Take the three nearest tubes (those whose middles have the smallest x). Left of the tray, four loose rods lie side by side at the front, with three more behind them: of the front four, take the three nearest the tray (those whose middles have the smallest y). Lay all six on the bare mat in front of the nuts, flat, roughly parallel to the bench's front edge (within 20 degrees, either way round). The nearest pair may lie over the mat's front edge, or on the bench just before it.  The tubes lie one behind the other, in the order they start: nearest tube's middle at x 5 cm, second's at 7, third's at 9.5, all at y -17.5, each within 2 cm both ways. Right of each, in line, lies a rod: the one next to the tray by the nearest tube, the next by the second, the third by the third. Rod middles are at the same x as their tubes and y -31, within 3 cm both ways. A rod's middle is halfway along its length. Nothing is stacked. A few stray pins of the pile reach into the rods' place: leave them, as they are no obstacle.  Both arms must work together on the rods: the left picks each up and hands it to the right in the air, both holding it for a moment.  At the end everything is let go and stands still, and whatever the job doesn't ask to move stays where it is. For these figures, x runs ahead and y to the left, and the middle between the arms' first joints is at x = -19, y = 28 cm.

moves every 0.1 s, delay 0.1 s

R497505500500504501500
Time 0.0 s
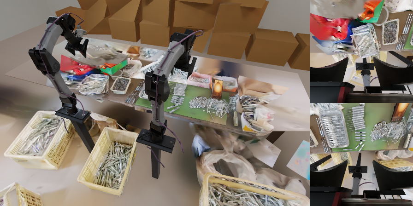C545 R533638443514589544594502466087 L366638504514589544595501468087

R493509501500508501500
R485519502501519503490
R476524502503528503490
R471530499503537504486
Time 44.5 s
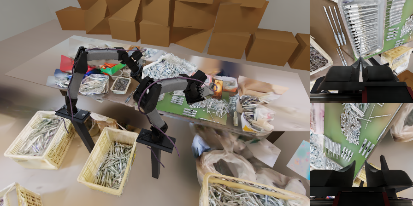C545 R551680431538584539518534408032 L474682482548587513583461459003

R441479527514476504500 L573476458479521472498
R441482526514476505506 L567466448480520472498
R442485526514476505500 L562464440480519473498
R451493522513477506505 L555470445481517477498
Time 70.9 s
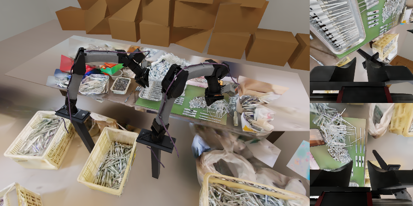C545 R580675423533594488471499404050 L482674462562579497569444454032

hold
hold
hold
hold
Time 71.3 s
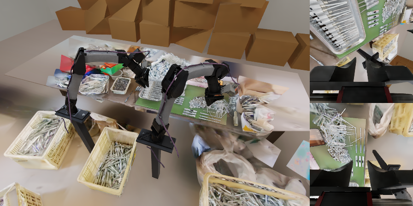C545 R580675423533594488471499404050 L482674462562579497569444454032

done
